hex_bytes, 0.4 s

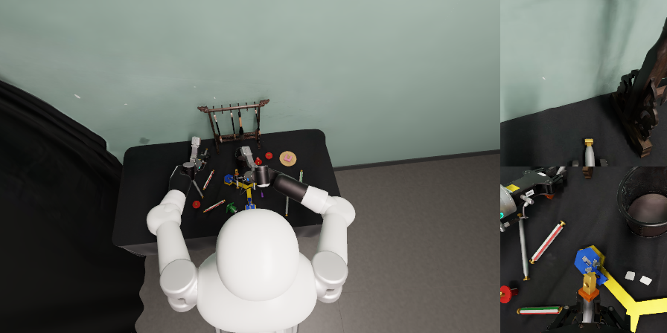R -93 1147 495, -49 81 33, 86 40 31, 12. L -301 1252 694, 13 64 76, 98 0 -18, 27. Camera 1267, -2 90 44, 100 2 0

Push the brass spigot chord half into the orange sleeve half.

7DA7D47C089182D833FFF8038028007F38037F1FFF
